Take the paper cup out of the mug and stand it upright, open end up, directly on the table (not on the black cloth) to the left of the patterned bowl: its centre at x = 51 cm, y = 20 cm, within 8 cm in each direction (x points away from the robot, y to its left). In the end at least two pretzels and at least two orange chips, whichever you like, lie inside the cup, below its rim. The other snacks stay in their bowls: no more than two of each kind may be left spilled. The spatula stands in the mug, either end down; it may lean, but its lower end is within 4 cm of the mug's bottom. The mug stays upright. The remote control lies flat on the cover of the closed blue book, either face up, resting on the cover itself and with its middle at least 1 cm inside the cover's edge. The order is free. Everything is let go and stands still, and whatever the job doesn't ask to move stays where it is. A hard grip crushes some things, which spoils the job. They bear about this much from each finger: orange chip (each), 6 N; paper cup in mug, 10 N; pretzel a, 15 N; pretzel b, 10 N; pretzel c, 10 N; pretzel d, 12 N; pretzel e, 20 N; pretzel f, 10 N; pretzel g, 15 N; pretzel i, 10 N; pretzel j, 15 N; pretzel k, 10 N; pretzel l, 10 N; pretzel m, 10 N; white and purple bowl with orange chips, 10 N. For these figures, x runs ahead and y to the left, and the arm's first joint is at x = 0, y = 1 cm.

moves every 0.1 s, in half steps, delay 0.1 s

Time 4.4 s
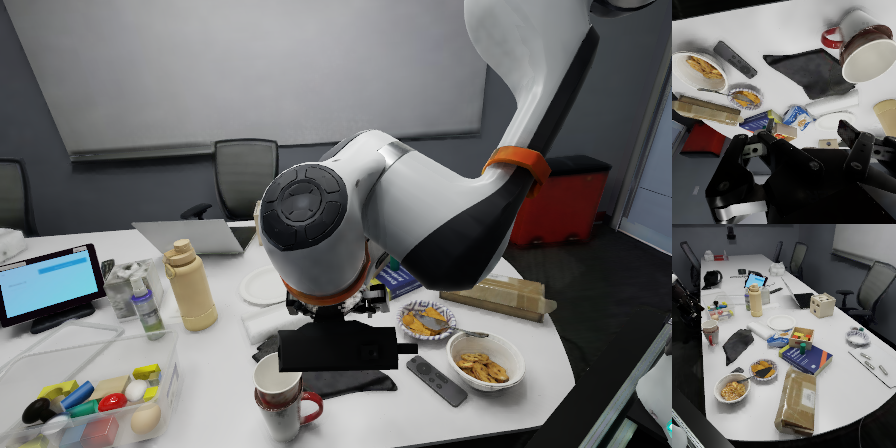C524 R493592358506580560400502507088e583472354

R436524459510512500500
R427524453512514499500
R442520465510510500500
R436528466507510500500
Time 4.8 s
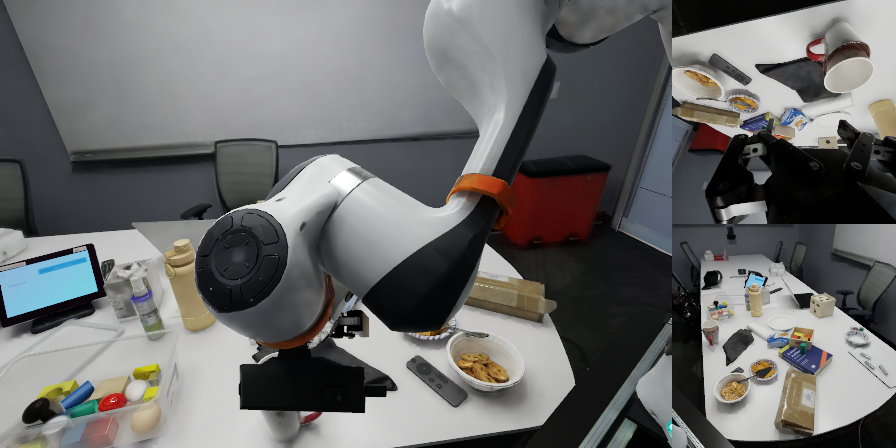C524 R485594351508577563401501511088e572480354

R430534473508512502500
R432534479508512502500
R427546485507510500500
R429552493506508498500
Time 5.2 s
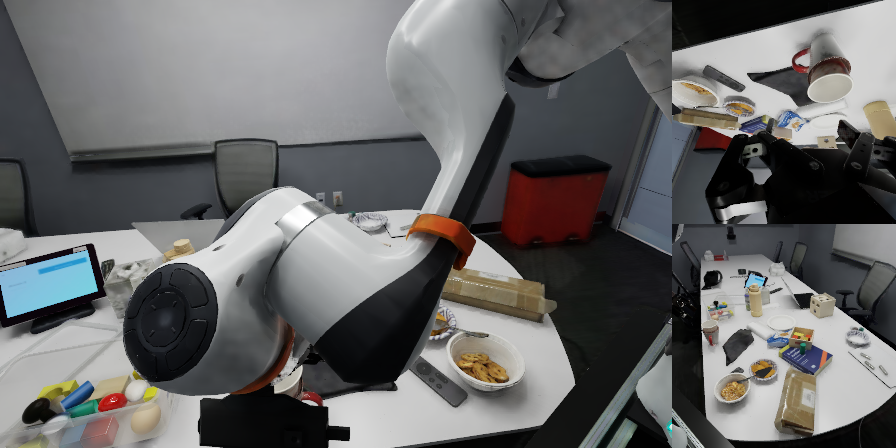C524 R476599346509576564401500515088e563488351

R433552502504506499500
R453536506504506499500
R460530508504504499500
R464522510
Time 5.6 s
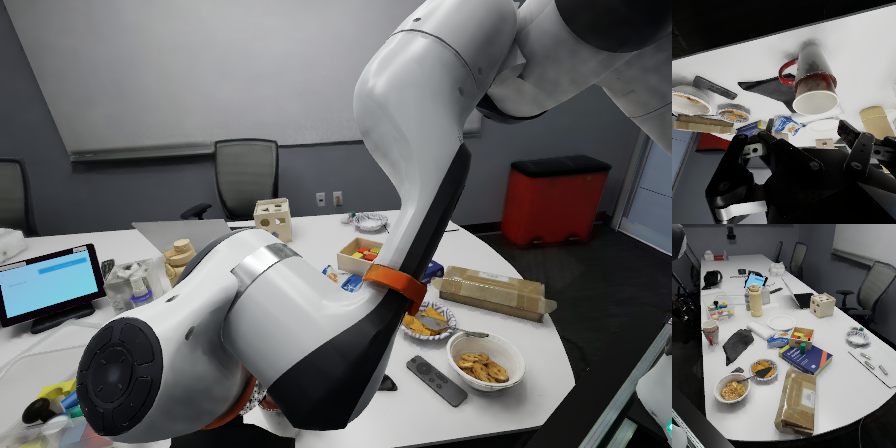C524 R469606346511576565401500516088e556497349

R465518509
R470516509
R474514508
R477510509
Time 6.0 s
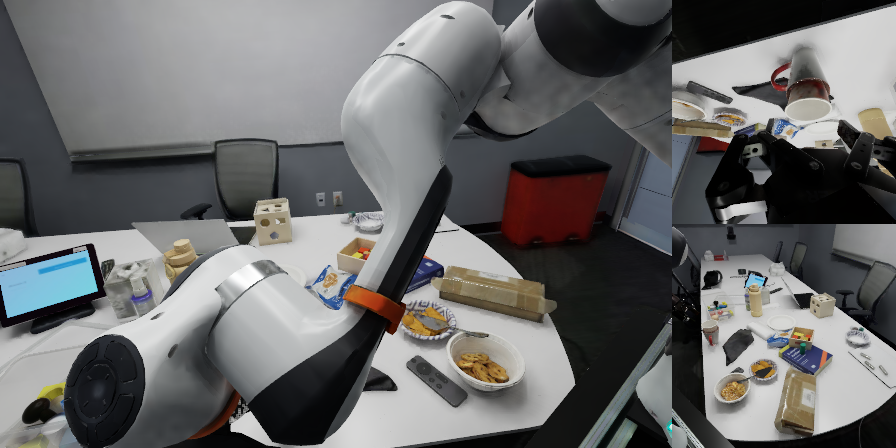C524 R465610346511576565402499517088e553501348

R480508509
R480506509
R480506509
R482504510
